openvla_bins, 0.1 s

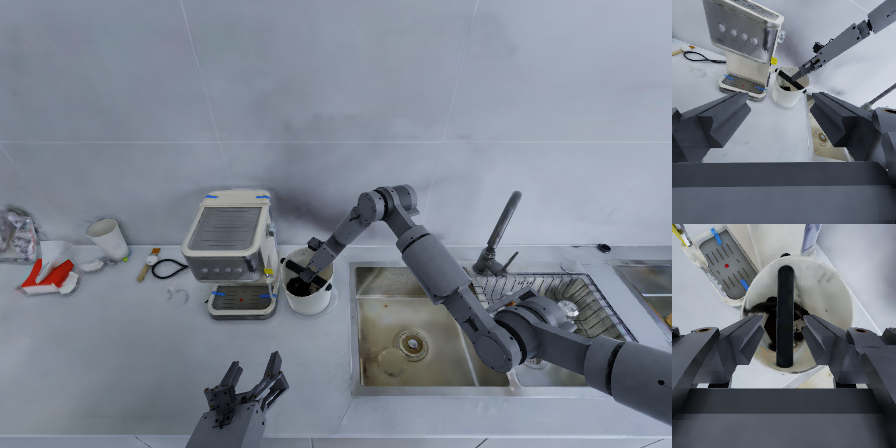R -66 124 869, -38 45 81, 56 -58 59, 44. L -145 254 585, 6 -32 94, 95 -28 -16, 66. Base. Camera 992, 0 -73 -68

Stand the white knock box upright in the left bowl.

124 132 137 128 128 126 159 128 128 128 128 128 128 227 128 128 128
